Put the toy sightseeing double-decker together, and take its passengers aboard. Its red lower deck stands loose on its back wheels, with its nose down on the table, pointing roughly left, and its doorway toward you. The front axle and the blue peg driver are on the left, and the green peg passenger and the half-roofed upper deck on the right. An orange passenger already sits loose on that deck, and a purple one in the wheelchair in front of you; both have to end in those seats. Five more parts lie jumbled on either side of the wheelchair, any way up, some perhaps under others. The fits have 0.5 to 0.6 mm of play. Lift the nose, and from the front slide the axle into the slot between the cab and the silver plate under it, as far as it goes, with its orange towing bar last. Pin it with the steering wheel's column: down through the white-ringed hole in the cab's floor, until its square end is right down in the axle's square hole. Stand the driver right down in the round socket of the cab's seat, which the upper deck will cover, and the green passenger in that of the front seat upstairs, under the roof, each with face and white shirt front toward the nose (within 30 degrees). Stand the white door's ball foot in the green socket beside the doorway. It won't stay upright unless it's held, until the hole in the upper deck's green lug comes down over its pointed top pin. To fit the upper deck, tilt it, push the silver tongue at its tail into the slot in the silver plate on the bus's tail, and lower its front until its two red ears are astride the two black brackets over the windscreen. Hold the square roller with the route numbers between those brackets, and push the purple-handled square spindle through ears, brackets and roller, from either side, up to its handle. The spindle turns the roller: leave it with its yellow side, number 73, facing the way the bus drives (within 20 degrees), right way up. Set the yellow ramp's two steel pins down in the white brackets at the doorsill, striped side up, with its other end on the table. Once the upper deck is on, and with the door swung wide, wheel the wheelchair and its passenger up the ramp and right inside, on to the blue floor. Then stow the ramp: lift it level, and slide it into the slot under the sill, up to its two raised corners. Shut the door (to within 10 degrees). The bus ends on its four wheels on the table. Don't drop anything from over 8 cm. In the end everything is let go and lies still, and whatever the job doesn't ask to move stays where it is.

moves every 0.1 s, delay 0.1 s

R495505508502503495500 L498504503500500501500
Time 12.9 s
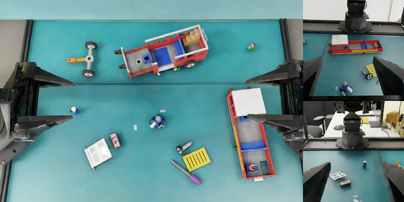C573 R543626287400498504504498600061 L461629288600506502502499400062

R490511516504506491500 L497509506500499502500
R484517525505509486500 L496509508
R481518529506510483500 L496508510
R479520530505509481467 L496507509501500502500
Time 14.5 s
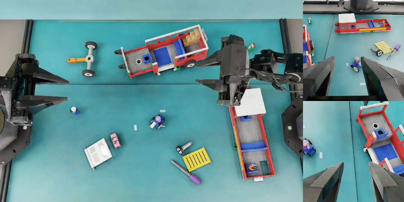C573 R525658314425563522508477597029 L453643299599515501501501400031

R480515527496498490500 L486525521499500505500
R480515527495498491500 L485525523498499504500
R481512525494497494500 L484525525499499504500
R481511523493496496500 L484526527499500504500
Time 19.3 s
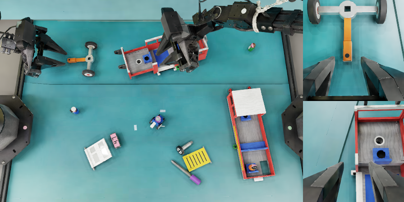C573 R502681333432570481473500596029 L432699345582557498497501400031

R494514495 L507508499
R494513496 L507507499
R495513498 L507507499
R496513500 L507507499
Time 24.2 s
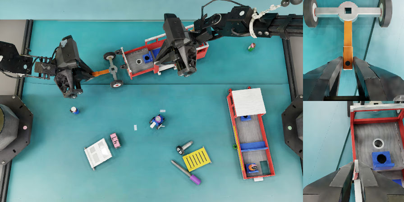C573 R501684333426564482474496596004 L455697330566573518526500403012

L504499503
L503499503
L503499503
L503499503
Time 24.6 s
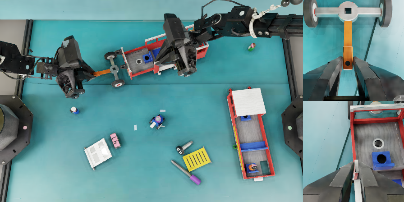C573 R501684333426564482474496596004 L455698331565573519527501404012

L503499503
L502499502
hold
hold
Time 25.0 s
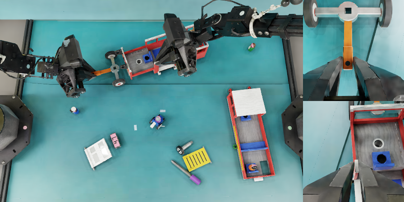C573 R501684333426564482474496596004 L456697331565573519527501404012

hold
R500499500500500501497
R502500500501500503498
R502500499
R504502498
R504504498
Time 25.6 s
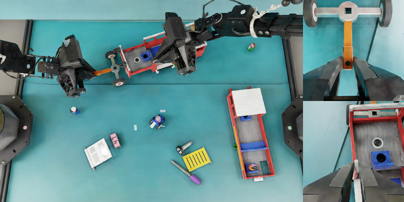C573 R500683333423562483474493596004 L456697331565573519527501404012

R504504497
R504504497
R504504497
R503503498
R503504498
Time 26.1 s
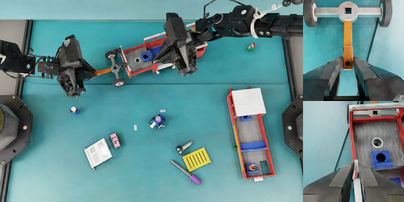C573 R500683333423562483474494596004 L456697331565573519527501404012

R502503499
R502503499
R501503499
R501503499
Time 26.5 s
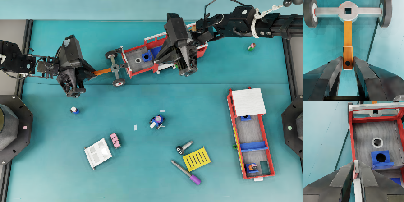C573 R501683333423562483474493596004 L456697331565573519527501404012

R501503499
R501503499
R500502499
R500502499
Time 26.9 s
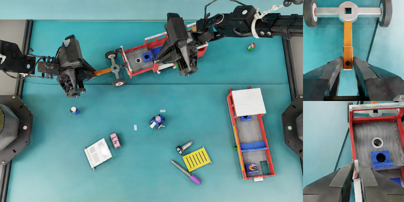C573 R501683333423562483474494596004 L456697331565573519527501404012

R500502499
R500502499
R500502499
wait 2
L503497499500499500490
L505496496500497500490
L508495495500496499490
L508495495499496499490
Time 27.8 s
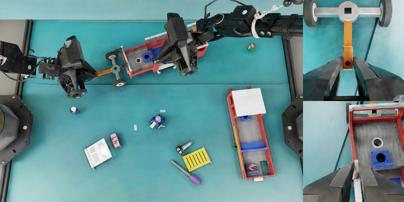C573 R501683333423562483474494596004 L457697330564574520528501404011

L505496497499496500490
L505497497499496500490
L505499497499496500490
L505499496499497500490
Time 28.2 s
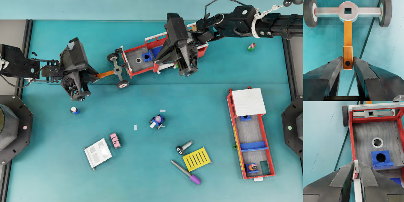C573 R501683333424562483474494596004 L459697328563575522532500405012

L503499498
hold
hold
hold
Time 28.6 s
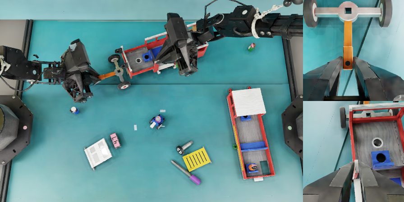C573 R501684333424562483474494596004 L460697327562575522534500406012

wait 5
L499501500500500501508
L499503500
L502503501
L505503502
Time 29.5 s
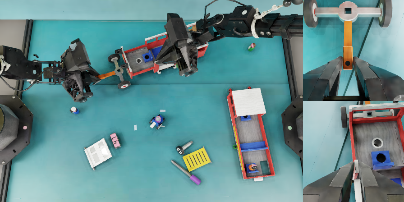C573 R501684333424562483474494596004 L460697328562575523534500406012

L507502502499499500500
L506503502
L506504502
L506504502
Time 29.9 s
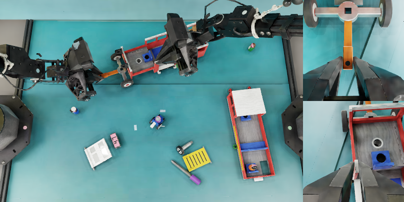C573 R501684333424562483474494596004 L462697329562575523535500406012

L507504502499499500500
L506504501
L506504501
L507504502
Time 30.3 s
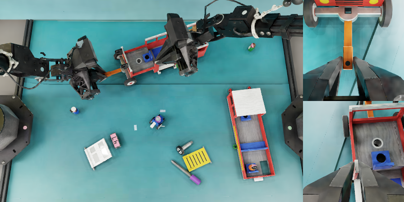C573 R501684333424562483474494596004 L465697330563574523536500407012

L507504502
L506504502
L506504502
L506504502
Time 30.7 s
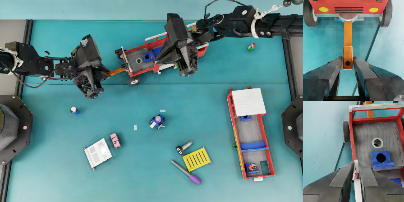C573 R501684333424562483474494596004 L467697331563574524535500406012

L507504502
L507504502
L507504502
L506504502
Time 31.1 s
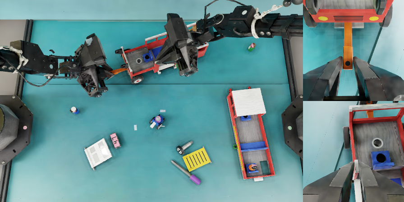C573 R501684333424562483474494596004 L470697332563574523535500406012

L507503502
L506504501
L506502502
L506501502
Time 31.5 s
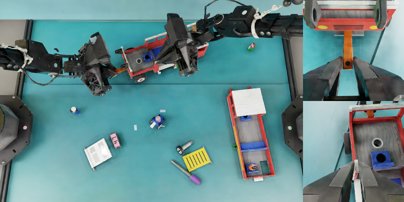C573 R501684333424562483474494596004 L473698333563574524535500406012

L507500502
L507500502500500500500
L507499502
L505500501
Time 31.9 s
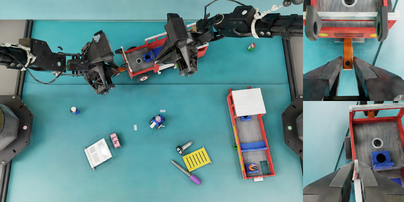C573 R501684333424562483474494596004 L474697334562575524536500407012

L504499500
L503499500
L503499500
L503500500
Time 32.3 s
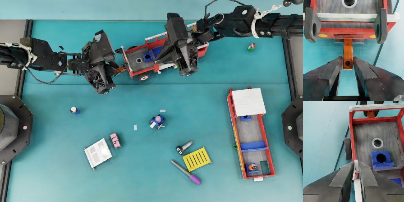C573 R501684333424562483474494596004 L475697334562575524536500407012

L503500500
L503499500
L502499499
hold
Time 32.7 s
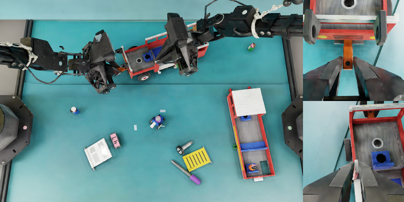C573 R501684333424562483474494596004 L475697334562575524536500407012

hold
L501499498
L501499498
hold
L501499498
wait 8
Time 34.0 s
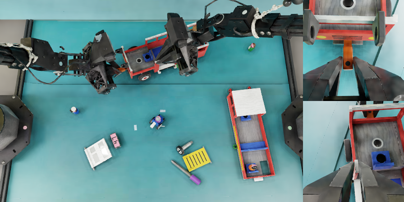C573 R501684333424562483474494596004 L475697334562575524536499407012

hold
L499499500
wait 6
L499499501
L499499501
hold
hold
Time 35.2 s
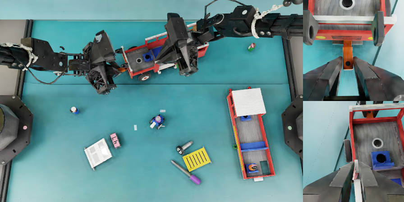C573 R501684333424562483474494596004 L475697334562575523536499407012

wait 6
L498500501
L498500501
L498500502
L498500502
L499500502
L498500502
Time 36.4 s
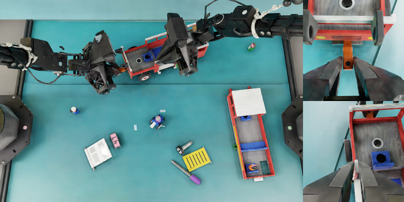C573 R501684333424562483474494596004 L475697334562575523535500406012

L498500502
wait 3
L500502500
L502502500
L502502500
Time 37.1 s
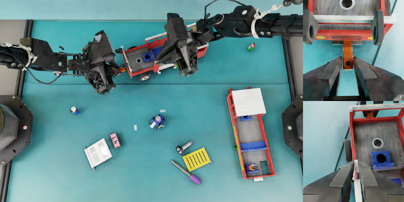C573 R501684333424562483474494596004 L475697334563574523535500406012

L502502500
L501502500
L501502500
L501502500
L501502500
L501502500
L501502500
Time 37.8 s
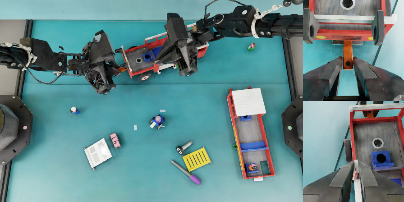C573 R501684333424562483474494596004 L475697334563574524536499407012

L502502500
L502503499
L501502499
hold
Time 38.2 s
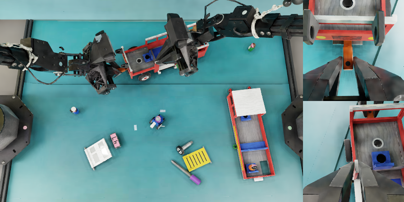C573 R501684333424563483474494596004 L475697334563574524536500407012

hold
hold
L497502501501502499500
L494503502501503499500
L493503502500503498500
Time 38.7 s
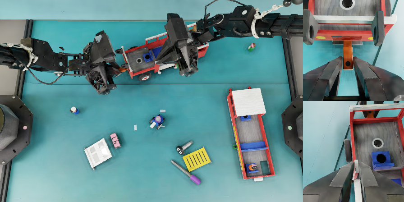C573 R501684333424563483474494596004 L476697334563574523535500406012

L496502501
L500502500500501500500
L502502500
L503501500500501500500
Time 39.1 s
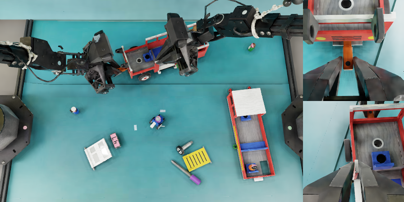C573 R501684333424563483474494596004 L476697334565572522532500405012

L502501500
hold
hold
hold
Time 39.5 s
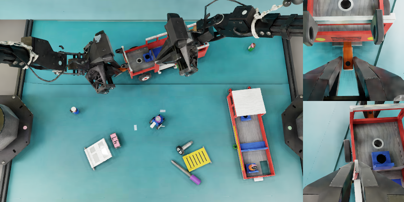C573 R501684333424563483474494596004 L476698334565573522532500405012

hold
L501500500500500500514
L501500500500500500511
L499501500500500500506
R501500502 L497503499
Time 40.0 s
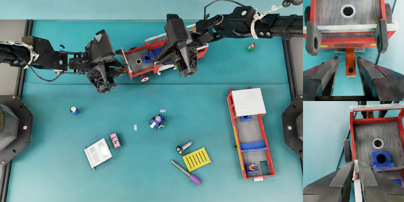C573 R501684332424562482473495596004 L477697335566572522531500405022

R502500504 L497503499
R501500504 L496503499
R501500504 L496503499
R501500504 L497503499
R501500503 L497503499
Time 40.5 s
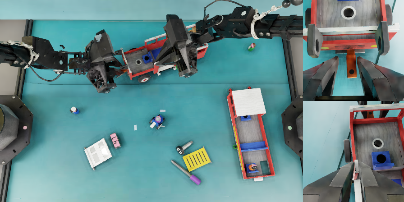C573 R501684332424562482473495596004 L477697334567571522531500405022

R501500502 L498502499
R499503501500500499497 L498501500
R498505499500500498497
R496506498
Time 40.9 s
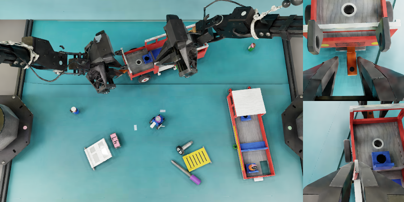C573 R501684332424563482473495596004 L477697334566572522531500405022

R496506497499499498497
R499502500500500499497
R502501502
R502500503
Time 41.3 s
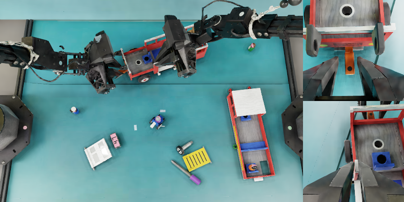C573 R500685332425564482473495596004 L476698334566572522531500405022

R502501502
R502501502
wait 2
R501501501501500499519
R502501501501501499519
R501500501501501499514
hold
